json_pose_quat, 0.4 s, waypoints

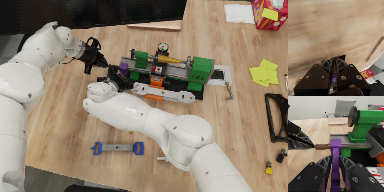R 546 146 73, 80 -7 -60, -8 -100 1, 16. L 600 223 75, 25 -49 -84, 94 -8 33, 0. Camera 81 -15 802, 47 6 -88, 13 -99 0
{"right": {"position": [0.546, 0.146, 0.073], "rotation": [0.021, 0.894, -0.035, 0.445], "gripper": 0.016}, "left": {"position": [0.600, 0.223, 0.075], "rotation": [0.278, 0.733, 0.617, -0.066], "gripper": 0.000}}

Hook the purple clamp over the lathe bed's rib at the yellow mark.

{"right": {"position": [0.545, 0.146, 0.073], "gripper": 0.000}, "left": {"position": [0.599, 0.206, 0.076], "rotation": [0.278, 0.733, 0.617, -0.065]}}
